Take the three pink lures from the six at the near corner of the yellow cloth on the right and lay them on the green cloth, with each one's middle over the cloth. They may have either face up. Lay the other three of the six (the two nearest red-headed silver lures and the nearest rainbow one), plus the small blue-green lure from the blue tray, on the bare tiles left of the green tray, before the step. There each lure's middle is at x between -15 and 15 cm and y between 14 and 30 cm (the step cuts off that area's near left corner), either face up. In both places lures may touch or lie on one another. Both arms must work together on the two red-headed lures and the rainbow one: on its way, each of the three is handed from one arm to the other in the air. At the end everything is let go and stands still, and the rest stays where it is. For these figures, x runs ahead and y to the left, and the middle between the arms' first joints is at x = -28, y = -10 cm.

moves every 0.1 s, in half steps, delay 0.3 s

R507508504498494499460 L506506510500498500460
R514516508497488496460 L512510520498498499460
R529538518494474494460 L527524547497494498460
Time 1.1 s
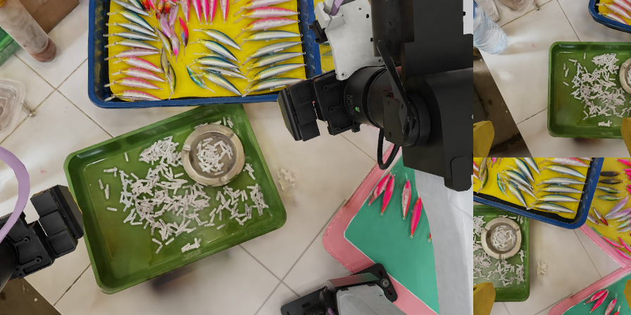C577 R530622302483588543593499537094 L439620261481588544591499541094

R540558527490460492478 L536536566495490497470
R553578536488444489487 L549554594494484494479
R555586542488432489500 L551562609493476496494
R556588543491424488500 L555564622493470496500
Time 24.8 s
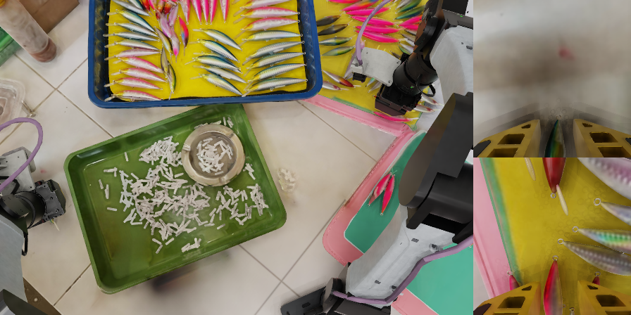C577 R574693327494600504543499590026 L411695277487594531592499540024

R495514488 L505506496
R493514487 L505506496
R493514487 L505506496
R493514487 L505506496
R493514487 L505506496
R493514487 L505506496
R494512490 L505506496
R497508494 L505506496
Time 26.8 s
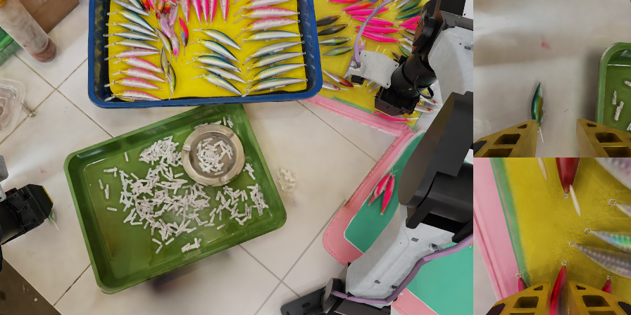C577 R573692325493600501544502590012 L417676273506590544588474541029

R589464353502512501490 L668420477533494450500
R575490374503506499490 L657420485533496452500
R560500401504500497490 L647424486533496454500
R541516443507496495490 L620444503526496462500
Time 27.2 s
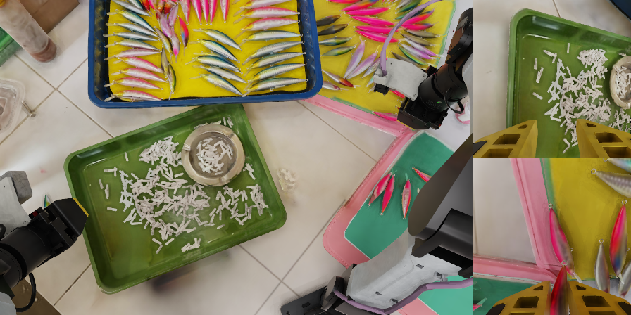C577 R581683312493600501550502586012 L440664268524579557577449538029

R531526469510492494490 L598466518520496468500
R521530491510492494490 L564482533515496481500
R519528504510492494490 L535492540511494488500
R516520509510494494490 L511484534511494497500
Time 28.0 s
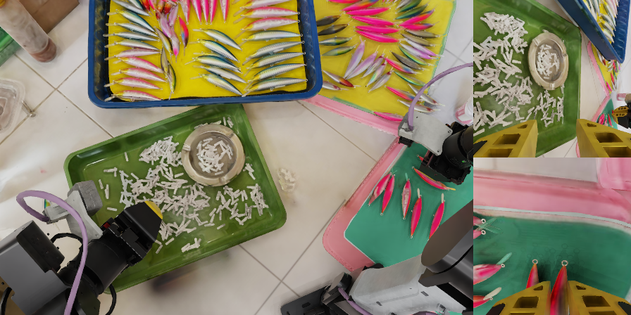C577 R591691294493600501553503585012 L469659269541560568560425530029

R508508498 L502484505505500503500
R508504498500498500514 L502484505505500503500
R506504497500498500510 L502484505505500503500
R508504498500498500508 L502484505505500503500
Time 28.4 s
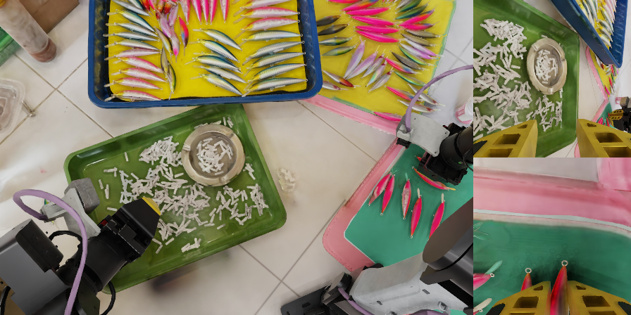C577 R591694294493600503553501585012 L468658270541560569559425530029

R511504501 L502484505505500503500
R509504500 L502484505505500503500
R509504500 L502484505505500503500
R509504500 L500484504507500504500
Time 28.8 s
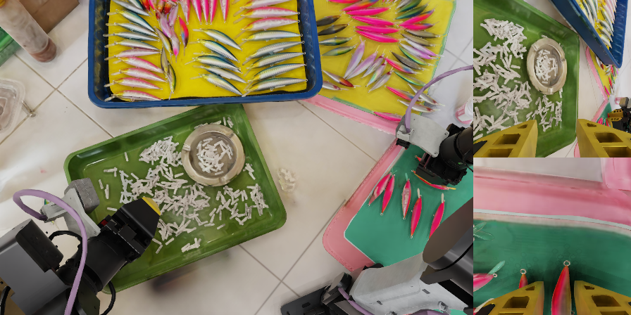C577 R591694294493600502553502585022 L468658270541560569559425530029

R509504500 L500484504507500504500
R509504500 L498488503504500505500
R509504500 L499492502
R509504500 L499492502
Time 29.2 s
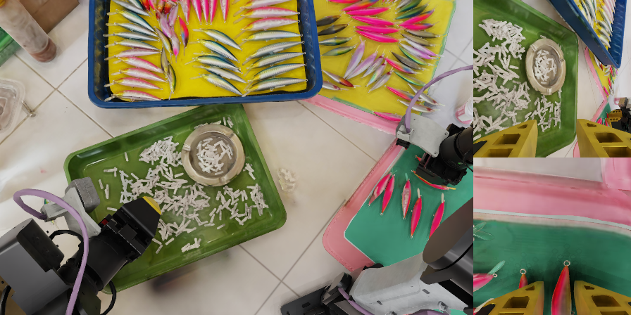C577 R591694294493600502553502585022 L468658270540559570559425530029

R508504502 L499492502
R506504501 L499492502
R506504501 L499492502
R506504501 L497492501
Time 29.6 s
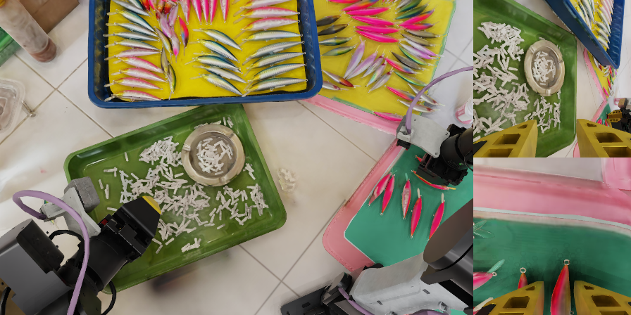C577 R591694294492600503552502585022 L468657270540559570559425529029

R506504501 L497492501
R506504501 L497492501
R506504501 L497492501
R506504501 L497492501
R506504501 L497494501
R506504501 L497494501
R506504501 L497496501
R506504501 L497496501
R506504501 L497496501
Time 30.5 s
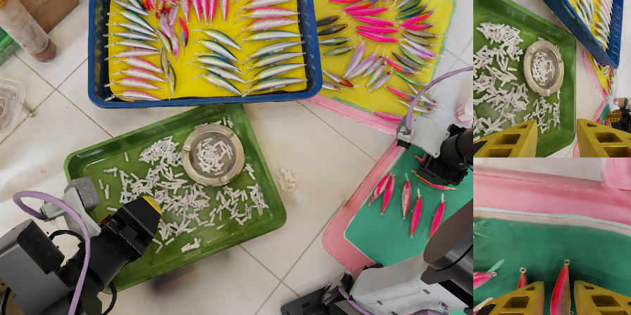C577 R591694294492600503552502585022 L468657270540559570560425528029

R506504501 L496496503
R506504501 L497496501
R506504501
R506504501
R506504501
R506490501
R506476501
R505446503
R504414505
R479404534501486498510
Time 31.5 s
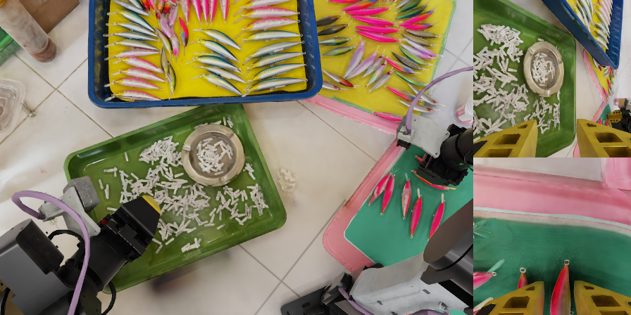C577 R591694294492600503552502585022 L468656270540559571560425528029

R452406558500474500510
R423430581498460499506
R408456591496454503500
R422494571491460504500
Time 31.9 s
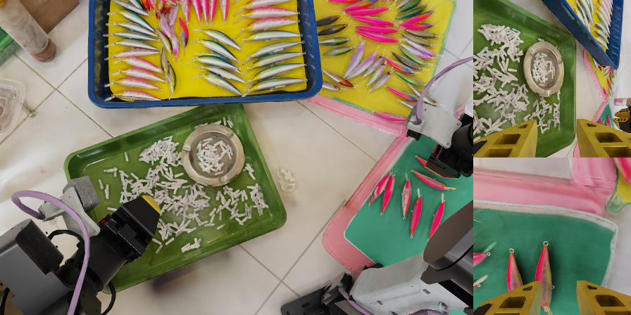C577 R593686298494600504551500586028 L468656270540559571560425529029

R439514551489466503500
R460524526492480502500
R475526516497490501500
R486524508
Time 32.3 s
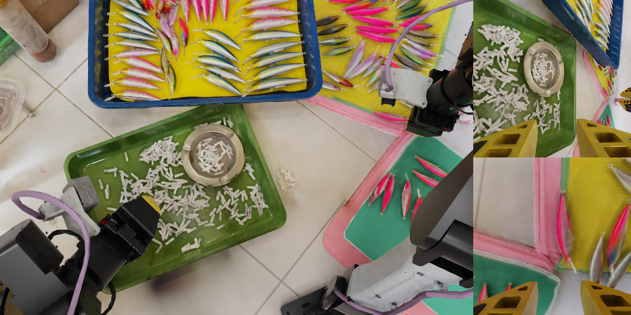C577 R581682315494600503529499596031 L468656270540559571560425528029

R491526504
R489518499
R489506499
R490496501
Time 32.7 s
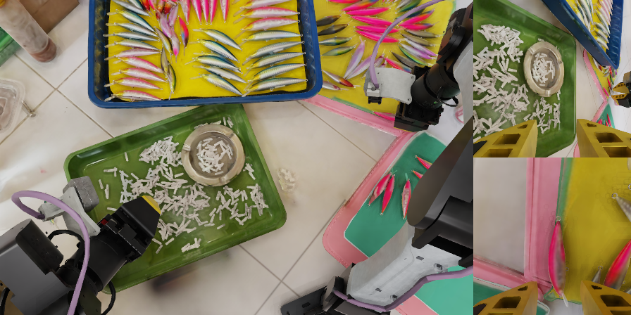C577 R579688317493600501524501597031 L468656270540559571560425528029

R489492499
R489492496
R487492495
R488492493
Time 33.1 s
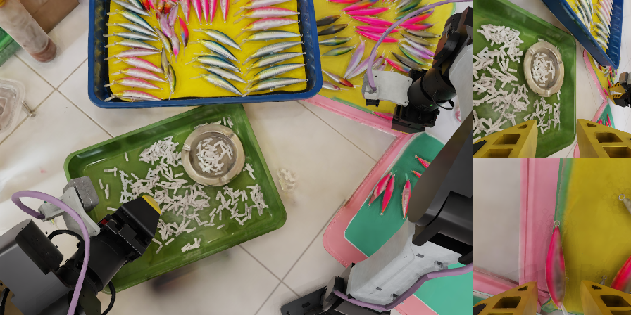C577 R579691318493600502524500597031 L468656270540559571560425528029

R488492493
R488492493
R488492493
R488492493
R488492493
R490492492
R495492493
R497492494
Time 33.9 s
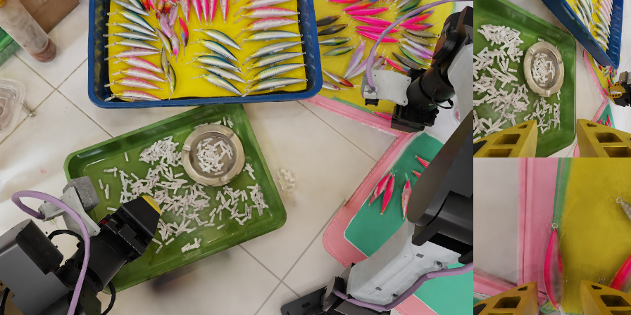C577 R578691318493600502523500597031 L468656270540559571560425528029

R497492494
R498492495
R498492495
R499492497
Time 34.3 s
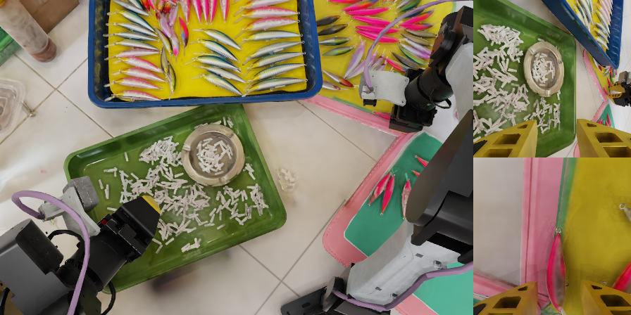C577 R577691318493600501523500597031 L468656270540559571560425528029

R499492497
R499492497
R499492497
R499492497
R499492497
R499492497
R497496498
R494502499
R493506501
R495506504
R501506510
R505506512505502498500
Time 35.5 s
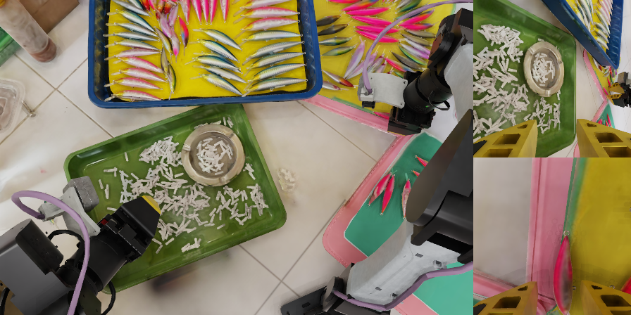C577 R576691316492600499522503597031 L468656270540559571560425528029

R505508512
R506512510
R504514509
R504516509
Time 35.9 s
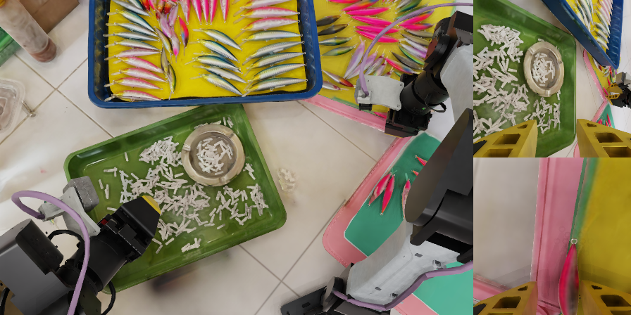C577 R576693316492600499522503598031 L468656270540559571560425528029

R504514509
R504512509
R504510509
R504510509
